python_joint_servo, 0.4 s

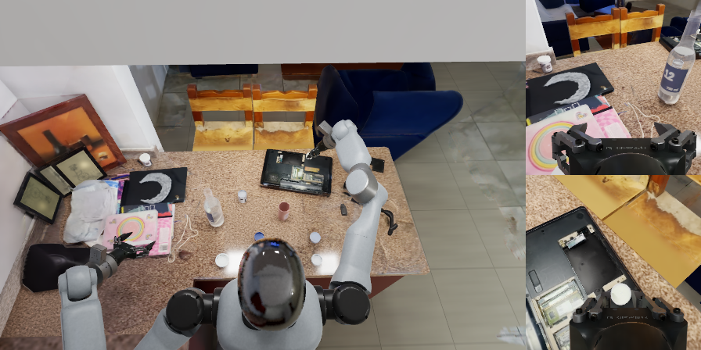R joints -148 -72 67 30 89 -27 -55, 754 -240 68, 29 33 -90, 74 -67 -1, 31. L joints 143 -53 -113 -121 -52 35 53, 296 466 173, 74 -31 -60, -38 -93 1, 102. Camera -150 23 1272, 55 -2 -84, -3 -100 0
right.servo_j([-2.590, -1.259, 1.169, 0.523, 1.550, -0.479, -0.961])
right.gripper.move(0.031)
left.servo_j([2.496, -0.916, -1.977, -2.104, -0.902, 0.607, 0.920])
left.gripper.move(0.102)

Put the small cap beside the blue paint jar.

right.servo_j([-2.376, -1.107, 1.217, 0.909, 1.610, -0.511, -0.745])
right.gripper.move(0.000)
